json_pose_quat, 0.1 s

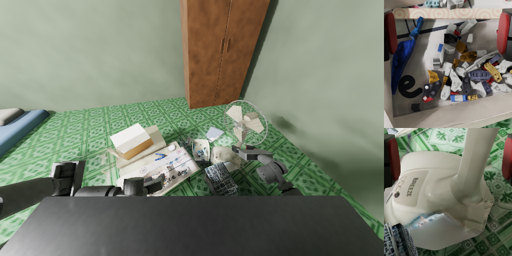R 693 -422 153, 73 -3 -68, -2 -100 2, 106. L 456 304 77, 53 16 -83, 27 -96 -1, 106. Base. Camera 134 -1 952, 71 1 -70, 0 -100 -1
{"right": {"position": [0.693, -0.422, 0.153], "rotation": [0.012, 0.917, -0.005, 0.399], "gripper": 0.106}, "left": {"position": [0.456, 0.304, 0.077], "rotation": [0.043, -0.949, -0.128, -0.286], "gripper": 0.106}, "base": [0.000, 0.000, 0.000]}

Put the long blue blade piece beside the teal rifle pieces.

{"left": {"position": [0.458, 0.311, 0.083], "rotation": [0.073, -0.948, -0.140, -0.278]}, "base": [0.000, 0.000, -0.002]}
